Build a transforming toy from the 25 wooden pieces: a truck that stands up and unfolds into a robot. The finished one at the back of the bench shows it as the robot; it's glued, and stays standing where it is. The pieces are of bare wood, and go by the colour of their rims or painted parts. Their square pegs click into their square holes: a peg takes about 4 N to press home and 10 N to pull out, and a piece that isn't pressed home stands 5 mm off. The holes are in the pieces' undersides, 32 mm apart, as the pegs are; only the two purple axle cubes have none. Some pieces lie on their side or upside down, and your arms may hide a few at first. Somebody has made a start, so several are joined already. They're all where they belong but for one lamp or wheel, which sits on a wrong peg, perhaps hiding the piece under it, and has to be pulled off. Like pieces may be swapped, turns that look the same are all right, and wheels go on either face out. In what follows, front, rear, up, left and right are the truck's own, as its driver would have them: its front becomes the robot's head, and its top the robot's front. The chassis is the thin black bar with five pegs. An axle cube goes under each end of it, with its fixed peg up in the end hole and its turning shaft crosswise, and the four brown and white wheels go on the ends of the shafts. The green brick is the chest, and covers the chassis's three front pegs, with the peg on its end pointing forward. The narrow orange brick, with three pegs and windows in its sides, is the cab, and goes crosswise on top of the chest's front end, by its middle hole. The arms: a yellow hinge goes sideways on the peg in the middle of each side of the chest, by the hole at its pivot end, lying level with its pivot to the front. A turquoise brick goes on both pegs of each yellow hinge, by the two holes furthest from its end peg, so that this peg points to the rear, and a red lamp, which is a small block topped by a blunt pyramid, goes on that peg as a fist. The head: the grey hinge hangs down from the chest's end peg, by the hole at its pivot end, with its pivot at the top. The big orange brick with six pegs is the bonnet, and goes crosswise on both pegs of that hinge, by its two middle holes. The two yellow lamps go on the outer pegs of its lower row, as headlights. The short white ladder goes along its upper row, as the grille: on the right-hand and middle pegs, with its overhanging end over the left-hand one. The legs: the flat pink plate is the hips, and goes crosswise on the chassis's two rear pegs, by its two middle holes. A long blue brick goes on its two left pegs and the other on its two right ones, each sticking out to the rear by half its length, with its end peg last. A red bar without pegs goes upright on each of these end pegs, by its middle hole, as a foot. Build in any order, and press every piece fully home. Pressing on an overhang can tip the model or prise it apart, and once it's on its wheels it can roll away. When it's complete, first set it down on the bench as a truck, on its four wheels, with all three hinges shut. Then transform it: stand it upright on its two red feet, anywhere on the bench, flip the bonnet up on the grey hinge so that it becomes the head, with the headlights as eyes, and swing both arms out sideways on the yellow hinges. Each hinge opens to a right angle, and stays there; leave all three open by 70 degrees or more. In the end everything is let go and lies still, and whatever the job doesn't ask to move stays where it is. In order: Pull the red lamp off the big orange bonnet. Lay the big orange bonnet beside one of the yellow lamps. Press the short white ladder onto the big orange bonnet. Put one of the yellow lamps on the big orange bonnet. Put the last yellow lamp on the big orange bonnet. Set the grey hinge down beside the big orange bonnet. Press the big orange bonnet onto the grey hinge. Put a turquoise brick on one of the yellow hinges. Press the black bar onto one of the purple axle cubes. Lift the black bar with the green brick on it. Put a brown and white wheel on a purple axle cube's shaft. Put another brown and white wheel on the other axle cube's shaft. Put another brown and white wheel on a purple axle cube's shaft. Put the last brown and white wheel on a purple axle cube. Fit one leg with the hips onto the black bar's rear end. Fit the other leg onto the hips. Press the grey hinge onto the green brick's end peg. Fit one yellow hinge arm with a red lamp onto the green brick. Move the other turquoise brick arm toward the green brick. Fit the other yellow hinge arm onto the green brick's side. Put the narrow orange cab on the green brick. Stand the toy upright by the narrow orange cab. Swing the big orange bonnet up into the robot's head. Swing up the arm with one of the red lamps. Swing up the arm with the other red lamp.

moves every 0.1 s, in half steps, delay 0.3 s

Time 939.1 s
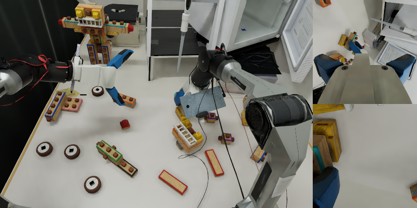C548 R534661395490596526407500463029 L487624387580544540516419556047

R501510494
R499510496
R499510496
R499508496
R499508496
R499508496
R499508496
R499508496
R499508496
R499508496
R500508497
R500498497
R499488496
R499490496
R499490496
R500490497
R500490497
R499490498
R499490498
R499490498
R500490500
R500490503
R499490506
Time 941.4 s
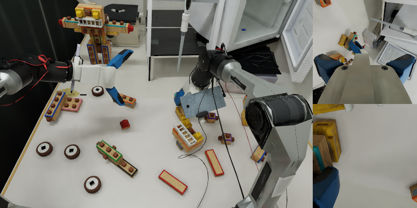C548 R534661395489596526407499463029 L487624387580544540516419556047

R499490506
R499492506
R499494506
R499494506
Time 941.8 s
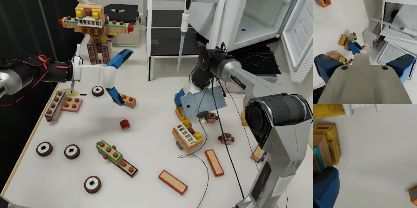C548 R534661394490597524407499463029 L487624387580544540516419556047

R498494504
R498494504
R498496504
R500496503
R500496503
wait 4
R497506500
R493516498
R495516497
R499516493
R499512493
R501512494
